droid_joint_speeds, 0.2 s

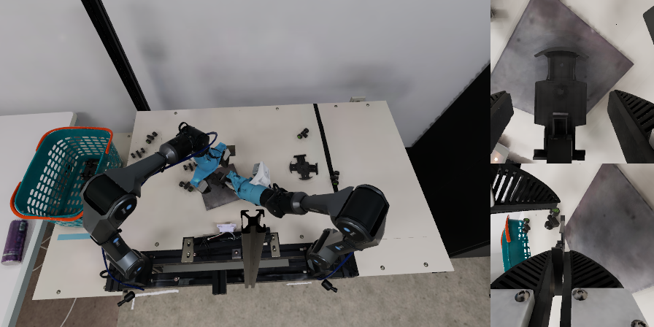R joints 49 83 -24 6 -23 77, 245 1 227, 57 64 -51, -23 -48 -85, 7. L joints -40 102 -76 -5 62 -90, 270 33 218, 5 -15 -99, 80 -59 13, 88. Camera -172 -49 1061, 50 -2 -86, -5 -100 -1

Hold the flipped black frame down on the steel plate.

[0.01, 0.00, 0.00, 0.03, 0.00, -0.03, 1.00, 0.00, 0.00, -0.01, 0.00, 0.01, 0.00, 0.07]
